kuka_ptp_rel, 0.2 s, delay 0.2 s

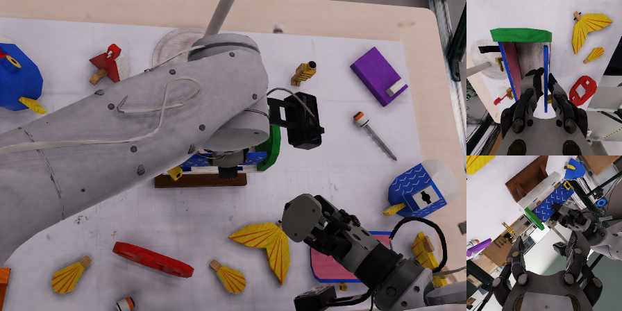R joints -30 -37 -42 -112 -165 -6 56, 271 -102 164, 73 57 -38, -21 72 66, 90. L joints 38 -72 -14 -84 48 -27 -65, 346 -8 132, 1 -26 -97, -100 -2 -1, 7. Camera 147 199 852, 26 -28 -92, -8 -96 27

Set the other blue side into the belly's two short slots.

R: PTP_REL {A1 0.11, A2 -0.08, A3 -0.14, A4 0.02, A5 0.08, A6 0.04, A7 0.08}
R: GRIP(90.1)
L: PTP_REL {A1 -0.01, A2 0.10, A3 0.11, A4 -0.18, A5 -0.04, A6 0.07, A7 0.02}
L: GRIP(0.0)
